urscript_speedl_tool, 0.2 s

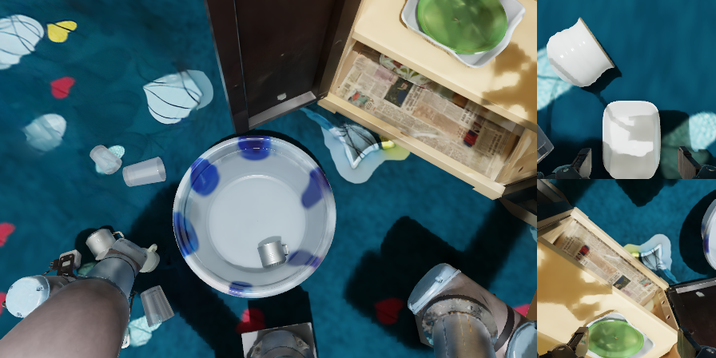R 463 479 237, -10 88 46, -99 -3 -17, 87. L -461 1034 -49, 0 100 0, -97 0 22, 86. Camera 1101, 0 97 25, 100 0 0

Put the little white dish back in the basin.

speedl(in_tool([0.000, 0.000, 0.000, 0.00, 0.00, 0.00]), a=5) # right
rq_move(0) # right
speedl(in_tool([-0.001, -0.001, 0.095, 0.00, 0.00, 0.00]), a=5) # left
rq_move(5) # left
